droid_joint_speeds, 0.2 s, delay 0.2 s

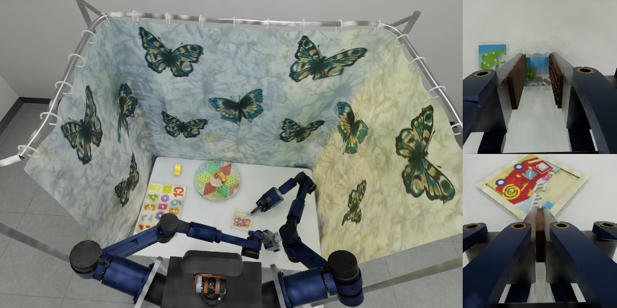R joints 152 -117 -55 -28 112 -142, 409 -164 22, -38 67 -64, 87 49 0, 0. L joints 3 130 -40 -71 48 -31, 240 -285 25, 15 -43 -89, -95 -31 -1, 21. Camera -146 -44 1390, 57 2 -82, 6 -100 2

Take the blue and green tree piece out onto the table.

[0.00, 0.00, 0.00, 0.00, 0.00, 0.00, 1.00, 0.00, -0.01, -0.03, 0.01, 0.01, -0.02, 0.49]
